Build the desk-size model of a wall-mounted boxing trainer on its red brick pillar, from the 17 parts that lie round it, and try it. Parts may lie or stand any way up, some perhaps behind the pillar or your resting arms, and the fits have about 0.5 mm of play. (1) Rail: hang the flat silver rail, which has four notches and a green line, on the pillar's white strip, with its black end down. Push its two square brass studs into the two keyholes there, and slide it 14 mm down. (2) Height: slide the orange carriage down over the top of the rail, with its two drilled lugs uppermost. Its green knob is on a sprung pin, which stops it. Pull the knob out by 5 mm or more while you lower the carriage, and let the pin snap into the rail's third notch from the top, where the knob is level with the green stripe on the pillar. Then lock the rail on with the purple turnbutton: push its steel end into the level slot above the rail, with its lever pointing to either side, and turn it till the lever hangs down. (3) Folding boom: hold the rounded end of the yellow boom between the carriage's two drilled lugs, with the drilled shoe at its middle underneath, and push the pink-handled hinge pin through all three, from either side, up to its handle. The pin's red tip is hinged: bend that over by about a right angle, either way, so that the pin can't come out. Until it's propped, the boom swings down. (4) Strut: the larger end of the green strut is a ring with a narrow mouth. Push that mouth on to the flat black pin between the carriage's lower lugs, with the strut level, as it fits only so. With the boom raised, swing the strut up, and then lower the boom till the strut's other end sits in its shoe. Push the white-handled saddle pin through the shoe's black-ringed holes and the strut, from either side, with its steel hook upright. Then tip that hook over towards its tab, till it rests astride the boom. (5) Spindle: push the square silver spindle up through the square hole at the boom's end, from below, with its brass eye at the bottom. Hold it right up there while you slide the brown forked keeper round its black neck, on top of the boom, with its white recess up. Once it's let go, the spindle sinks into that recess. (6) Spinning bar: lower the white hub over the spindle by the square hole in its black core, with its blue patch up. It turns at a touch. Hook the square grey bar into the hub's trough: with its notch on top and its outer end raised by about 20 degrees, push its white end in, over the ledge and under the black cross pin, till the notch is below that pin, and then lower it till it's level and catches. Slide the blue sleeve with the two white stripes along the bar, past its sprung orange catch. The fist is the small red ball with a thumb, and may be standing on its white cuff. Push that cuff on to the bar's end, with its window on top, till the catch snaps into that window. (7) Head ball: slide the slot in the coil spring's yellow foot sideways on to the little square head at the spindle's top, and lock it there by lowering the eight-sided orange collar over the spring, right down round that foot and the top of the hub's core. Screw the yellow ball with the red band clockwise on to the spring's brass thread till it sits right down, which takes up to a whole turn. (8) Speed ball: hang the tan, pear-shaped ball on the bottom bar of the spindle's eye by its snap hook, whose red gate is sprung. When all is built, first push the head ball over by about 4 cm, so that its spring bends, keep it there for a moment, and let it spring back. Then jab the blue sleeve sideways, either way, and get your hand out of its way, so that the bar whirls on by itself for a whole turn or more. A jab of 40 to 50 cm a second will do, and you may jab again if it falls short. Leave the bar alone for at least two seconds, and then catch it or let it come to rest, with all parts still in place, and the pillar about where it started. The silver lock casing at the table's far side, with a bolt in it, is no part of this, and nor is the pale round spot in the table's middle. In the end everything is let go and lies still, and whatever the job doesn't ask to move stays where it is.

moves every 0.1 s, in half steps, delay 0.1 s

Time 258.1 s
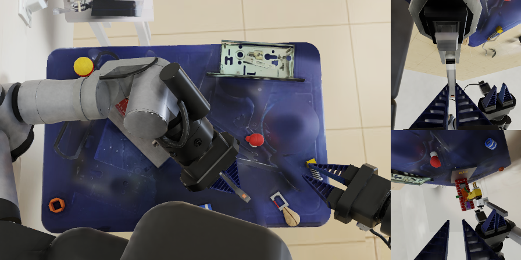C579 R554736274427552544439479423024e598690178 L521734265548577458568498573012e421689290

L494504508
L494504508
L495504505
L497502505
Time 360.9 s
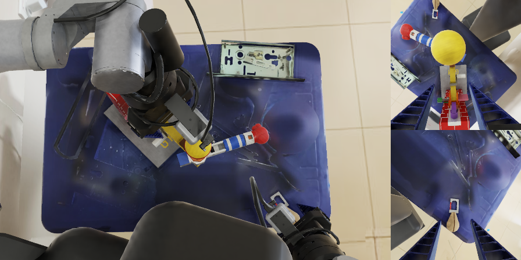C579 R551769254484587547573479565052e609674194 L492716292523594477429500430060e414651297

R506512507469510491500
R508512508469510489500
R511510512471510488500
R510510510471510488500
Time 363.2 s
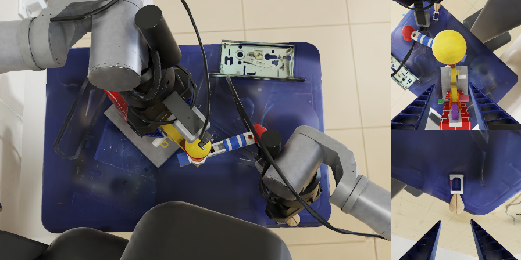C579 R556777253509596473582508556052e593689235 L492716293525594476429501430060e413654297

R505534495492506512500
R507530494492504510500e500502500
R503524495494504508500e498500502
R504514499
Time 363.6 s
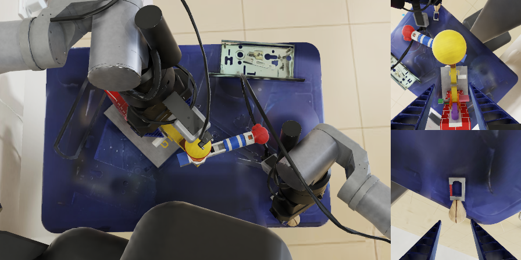C579 R557783251500595467583518552052e593690234 L492716293525594476429501430060e413654297

R501510496
R499512494
R501516494
R501516494
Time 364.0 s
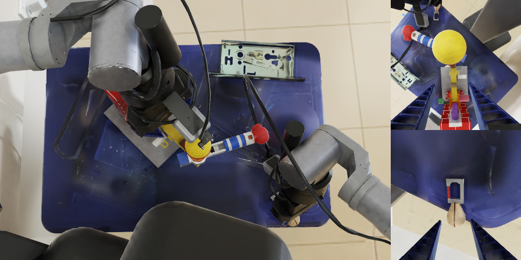C579 R557786251499594467584519551052e592691234 L492716293525594476429501430060e413654297

R501514494
R499512496
R500508498
R502504498
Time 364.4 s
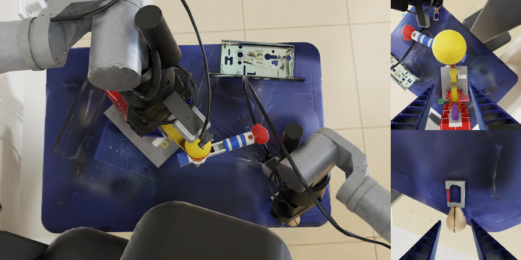C579 R557788250499594467584519551052e592692233 L492716293525594476429501430060e413654297

hold
hold
R500502500500498500460
R500502500500498500460
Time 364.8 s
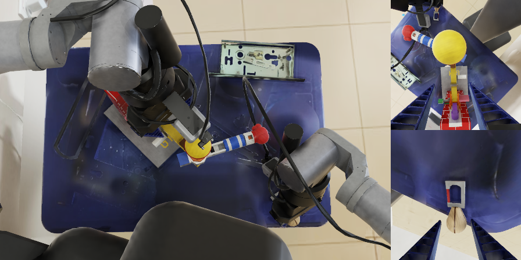C579 R557788250499594466583519552045e592692233 L492716293525594476429501430060e413654297

R500500500500500500463
R500500500500500500468
R500500500500500500468
R500500500500500500468
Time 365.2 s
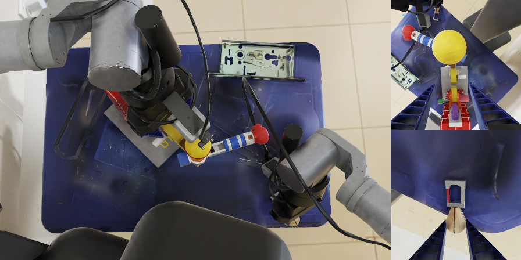C579 R557789250499594466583519552034e592692233 L492716293525594476429501430060e413654297

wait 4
R500486500 L500500500500500500460
R500472500 L500500500500500500460
R490462502510500506490 L500500500500500500471
R482460504517498512490 L500500500500500500490
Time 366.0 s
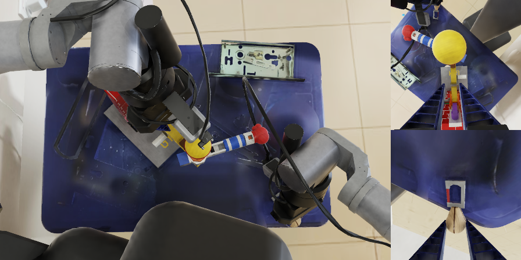C579 R557785250498595467583519552034e594690232 L492716293525594476429501430023e413654297

R473480500525496519490
R467498501530496522490
R467502497530496522490
R466500506530494522490
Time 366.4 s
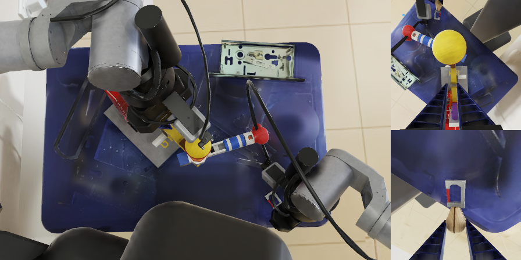C579 R552782250486598486579520557034e601686222 L492716293525594476429501430017e413654297

R467500508529494520490
R468500511529496520490 Le502512502
R468498513530494522490 Le502514502
R469498517530496522490
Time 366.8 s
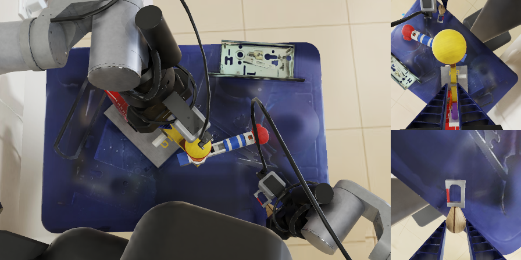C579 R545783253471595507574517565034e605684211 L492716293525594476429501430017e413655297

R470498521529496520490
R469496526529496520490
R470496529530496522490
R473498533529496520490
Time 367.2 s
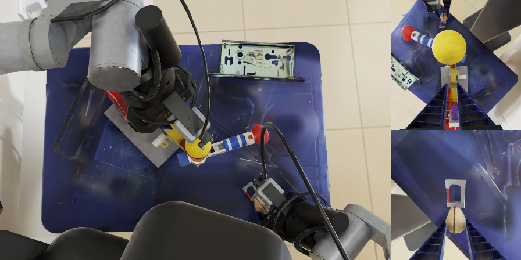C579 R538782259455585527569513572034e606684203 L492716293525594476429501430017e413655297

R473500533527498520490
R467498536528498522490
R468498538527498520490
R467496543527498520490
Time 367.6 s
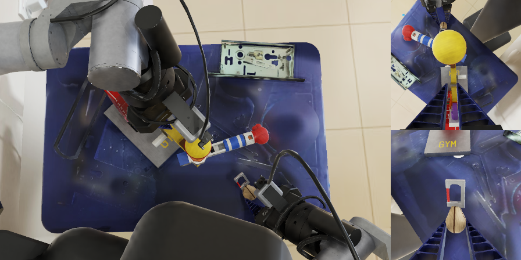C579 R531781267442569543565508576034e605686202 L492716293525594476429501430017e413655297

R463496545528498522490
R463498545528496522490 Le502512502
R459496544528496522490 Le502512502
R457496547525496521490
